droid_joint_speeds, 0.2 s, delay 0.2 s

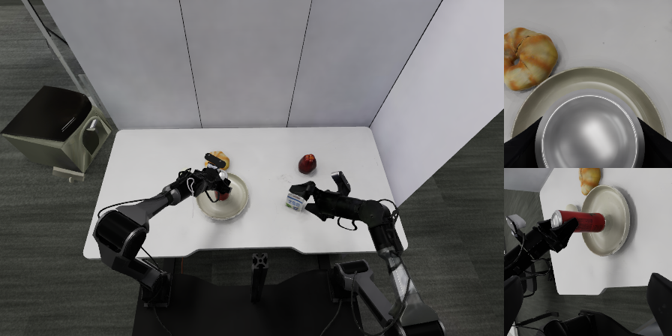R joints 7 45 -43 45 58 21, 182 -151 291, 48 67 -57, -19 -55 -81, 92. L joints -31 87 -50 4 19 -3, 331 106 145, 52 -31 -80, -51 -86 0, 57. Camera -200 16 1060, 54 -2 -84, -2 -100 2

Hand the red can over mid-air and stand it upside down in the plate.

[0.00, 0.00, 0.00, 0.00, 0.00, 0.00, 0.08, 0.01, 0.08, 0.06, 0.01, -0.13, 0.00, 0.47]
